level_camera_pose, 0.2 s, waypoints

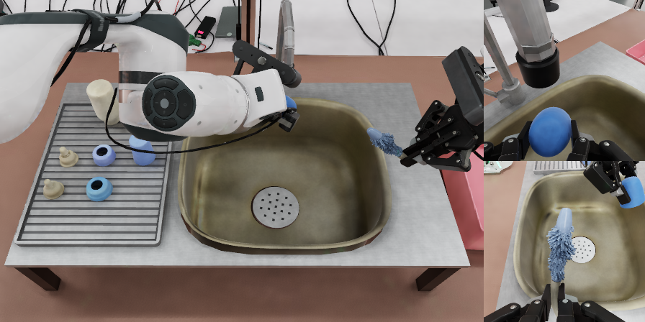R 282 557 386, -58 81 -1, 0 1 100, 12. L 77 596 535, 49 65 58, 76 0 -65, 48. Camera 873, 0 83 56, 100 0 0
R570639346442581499500501600012 L519649384549565558576500435048

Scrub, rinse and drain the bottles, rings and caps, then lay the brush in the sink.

R570639347442582500500501600000 L521648385550564558576500435008
